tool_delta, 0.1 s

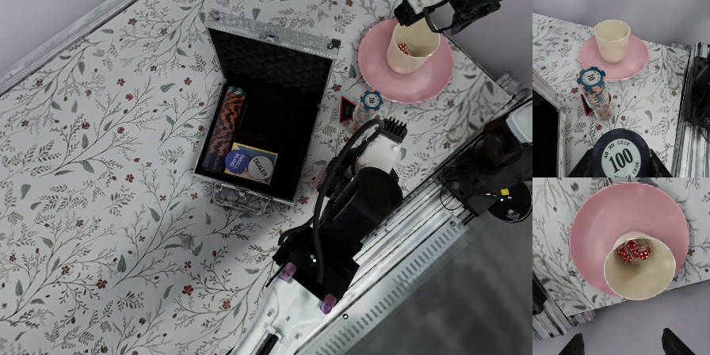R 300 583 423, 4 100 -1, -39 3 92, 58. L 157 592 172, 43 53 73, 87 -2 -49, 39. Camera 767, -1 97 23, 100 1 0

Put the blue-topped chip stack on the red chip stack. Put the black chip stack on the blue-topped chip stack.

R506503492498503502501 L521479509509506498489
